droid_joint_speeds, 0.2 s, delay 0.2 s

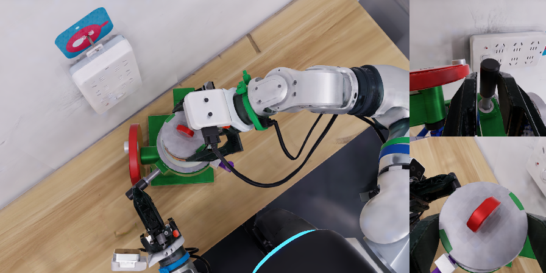R joints -62 -57 29 -24 67 61 18, 281 -21 268, 29 75 -60, 93 -37 -1, 71. L joints 8 11 -27 -5 -94 -18 -31, 264 93 178, 96 -12 24, -24 0 97, 15. Camera 127 59 1050, 17 -12 -98, -60 -80 0

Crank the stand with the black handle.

[0.00, 0.00, 0.00, 0.00, 0.00, 0.00, 0.00, 0.27, 0.07, 0.05, 0.13, -0.03, -0.03, 0.14, -0.03, 0.95]
